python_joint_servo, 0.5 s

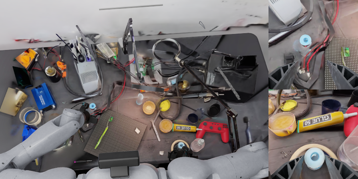R joints -51 -17 -41 -124 62 -44 -69, 187 -288 36, 70 -16 -69, -21 -98 1, 35. L joints 60 -27 -28 -118 -93 44 41, 368 170 91, 39 -16 -91, -39 -92 0, 54. Camera -28 -36 1335, 39 -3 -92, -8 -100 0
right.servo_j([-0.884, -0.300, -0.714, -2.163, 1.084, -0.771, -1.197])
right.gripper.move(0.035)
left.servo_j([1.047, -0.479, -0.494, -2.057, -1.615, 0.762, 0.715])
left.gripper.move(0.054)

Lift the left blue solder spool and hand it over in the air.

right.servo_j([-0.880, -0.309, -0.710, -2.154, 1.095, -0.769, -1.188])
right.gripper.move(0.000)
left.servo_j([1.010, -0.533, -0.467, -1.949, -1.552, 0.704, 0.648])
